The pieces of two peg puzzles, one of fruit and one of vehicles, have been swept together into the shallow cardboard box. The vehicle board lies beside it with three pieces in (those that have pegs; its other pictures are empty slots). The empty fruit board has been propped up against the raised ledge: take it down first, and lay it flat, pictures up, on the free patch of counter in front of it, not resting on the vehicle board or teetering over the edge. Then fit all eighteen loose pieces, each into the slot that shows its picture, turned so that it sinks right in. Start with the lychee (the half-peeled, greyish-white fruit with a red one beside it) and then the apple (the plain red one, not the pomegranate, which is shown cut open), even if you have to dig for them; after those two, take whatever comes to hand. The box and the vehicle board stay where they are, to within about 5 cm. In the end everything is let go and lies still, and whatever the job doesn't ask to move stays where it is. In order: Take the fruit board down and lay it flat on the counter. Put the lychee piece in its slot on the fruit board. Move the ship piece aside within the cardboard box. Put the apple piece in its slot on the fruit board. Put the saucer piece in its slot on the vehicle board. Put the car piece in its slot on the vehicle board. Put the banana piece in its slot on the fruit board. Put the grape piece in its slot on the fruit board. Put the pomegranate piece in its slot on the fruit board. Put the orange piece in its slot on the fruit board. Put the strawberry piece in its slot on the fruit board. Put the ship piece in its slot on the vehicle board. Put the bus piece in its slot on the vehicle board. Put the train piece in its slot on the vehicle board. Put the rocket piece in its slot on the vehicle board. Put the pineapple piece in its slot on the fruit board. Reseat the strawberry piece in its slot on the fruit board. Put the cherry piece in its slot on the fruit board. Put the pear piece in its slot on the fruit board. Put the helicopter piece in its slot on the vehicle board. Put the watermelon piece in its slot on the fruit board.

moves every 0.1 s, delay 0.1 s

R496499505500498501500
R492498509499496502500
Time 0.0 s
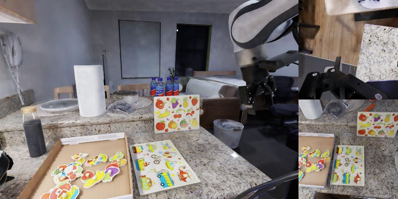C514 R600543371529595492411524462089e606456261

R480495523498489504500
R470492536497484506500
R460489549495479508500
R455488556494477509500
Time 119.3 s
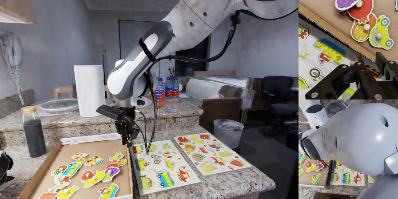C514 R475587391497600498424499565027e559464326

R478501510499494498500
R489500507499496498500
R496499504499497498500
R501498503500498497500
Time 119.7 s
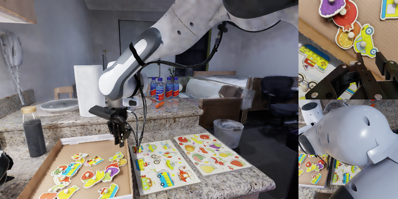C514 R467588393497600497421499561027e554469330

R503497501500498497500
R503497501500498497500
R504497501500498497500
R503498502
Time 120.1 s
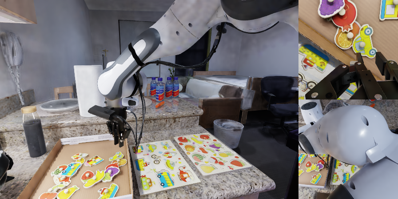C514 R467588393498600496421500561027e554470330

R503499502
R502500502
R502501501
hold
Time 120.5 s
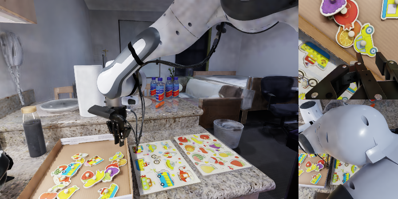C514 R468587394499600497420502560027e554470330

hold
hold
hold
hold
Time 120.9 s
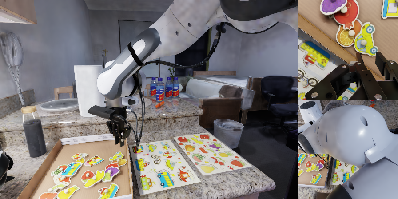C514 R468588394500600497420502560027e553470330

R499504498498500500500
R497509496497500499500
R496519494496500499500
R493528492494500499500
R493531492495501499500
R493530493496501500500
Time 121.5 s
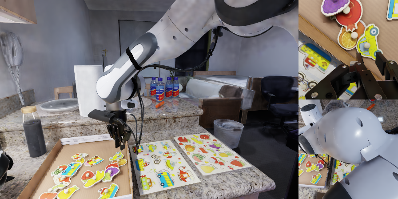C514 R468593393502600494420505559027e551472331

R493521494497501501500
R492514496498501502500
R492506498498501503500
R492502499499501504500
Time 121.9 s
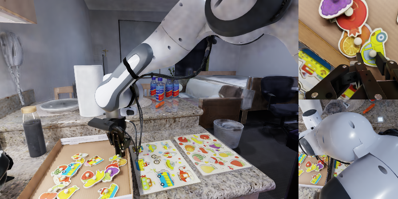C514 R469600391505600492420509559027e549476333

R492500499499502504500
R492500498499502504500
R493500498499502504500
R493500498499502504500
R494501498499501503500
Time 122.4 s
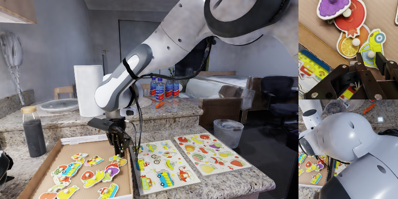C514 R468600391504600492420508559027e549476334

R497501498
R499501498
hold
hold
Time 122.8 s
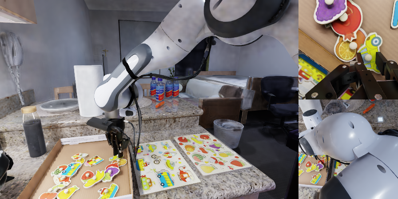C514 R466600391502600491420507560027e549476334

hold
hold
hold
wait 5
R501499500500500500472
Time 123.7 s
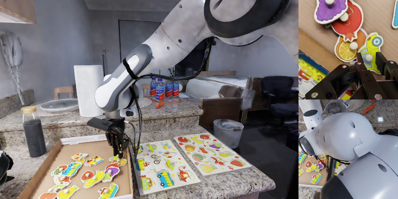C514 R466600391502600491420507560027e549476334

R501499500500500500472
R501499500500500500476
R501499500500500500487
R501499500500500500487
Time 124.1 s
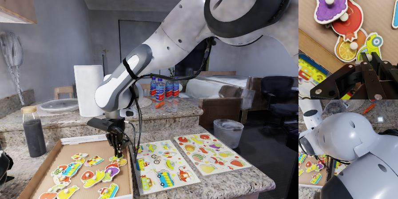C514 R467600391502600491420507560012e549476334

R501499500500500500487
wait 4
R500495500
R500492501
R500482501501500500490
R500473501502500500490
R501466500504500500490
R503463499506500500490
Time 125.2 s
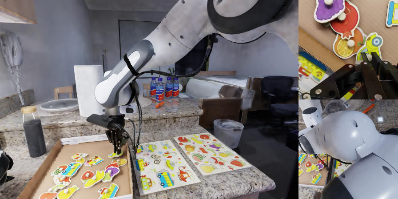C514 R465595392500600493420504560012e550474333

R505469497506500499490
R506477497505500498490
R507488498504501497490
R506496500503502496490
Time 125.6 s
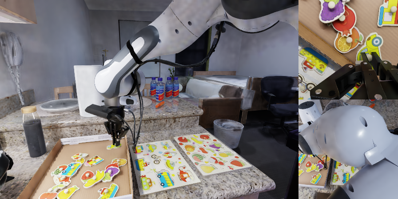C514 R465586391497600496419500559012e554469329

R506501501503502496490
R504502502503502496490
R504502502503502497490
R503501503503502497490
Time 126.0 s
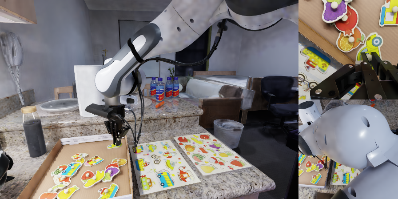C514 R466585391498600497419500559012e554468329

R502500502502501498490
hold
hold
hold
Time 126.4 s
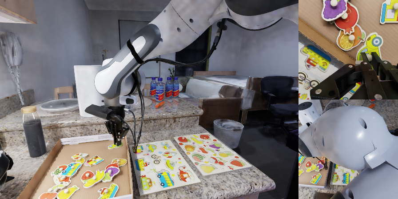C514 R466586391499600499420500560012e554468328

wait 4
R505500503500497499490
R510500505500495499490
R526500513499487499490
R541500519499480499490
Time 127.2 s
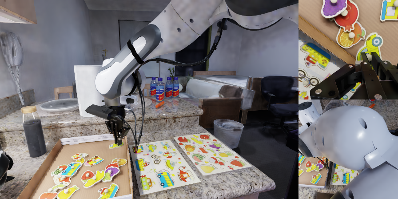C514 R468585393500600500419500558012e554468328

R557500525499473499490
R567500529499469500490
R568504528499467500490
R566508527499467501490
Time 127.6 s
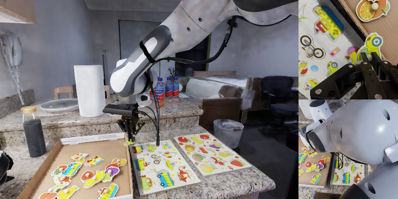C514 R483586401503600499407503537012e560466330

R556515522499470501490
R546520518500473502490
R531527512500479502490
R520532508500484502490
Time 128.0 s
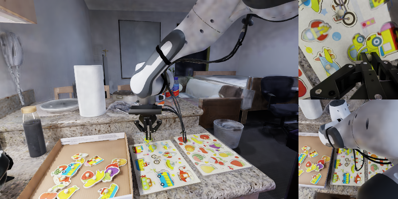C514 R502590409504600498401504510012e566464332

R508530504500490502490
R501528503501493502490
R497520503501495502490
R496513503501496502490
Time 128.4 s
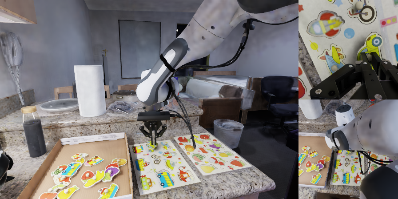C514 R506597409504600498400504502012e566465334

R495507504500497502490
R495505504500497502490
R495505504500497502490
R495504504500498502490
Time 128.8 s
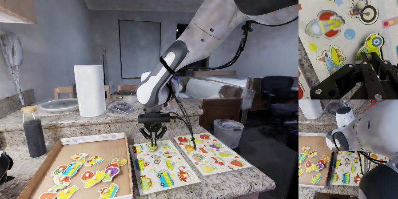C514 R506598409504600498400504501012e566465335

R496505503
R497504503
R498503503
R498501502
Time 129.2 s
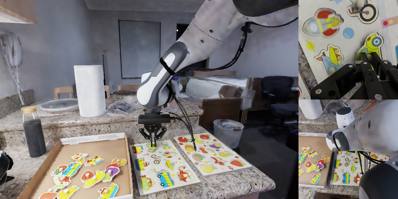C514 R506599410503600499400503499012e566466335

R497500501
R497499501
R498499500
hold
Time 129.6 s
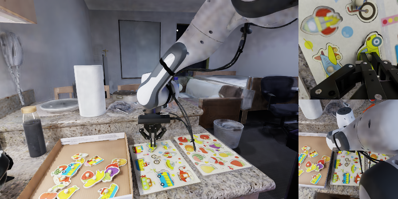C514 R505599410502600499400502499012e565466336

hold
hold
hold
R500499499500500500490
R500499499501500500490
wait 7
